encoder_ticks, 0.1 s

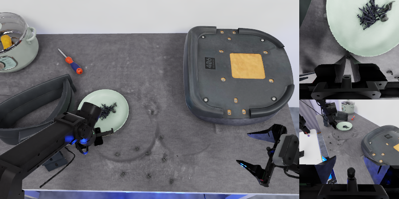R joints -30 70 53 -73 -55 -89, 228 -274 183, 42 71 -57, 86 -50 1, 87. L joints -20 98 57 -40 -5 -34, 302 212 16, 17 4 -98, 26 -97 1, 13. Camera 11 -17 850, 49 3 -87, 2 -100 -2
1708,2841,2655,1218,1420,1034,87,1818,3167,2700,1587,1990,1657,13

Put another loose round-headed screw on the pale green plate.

1708,2841,2655,1218,1420,1034,88,1820,3164,2703,1577,1992,1660,0
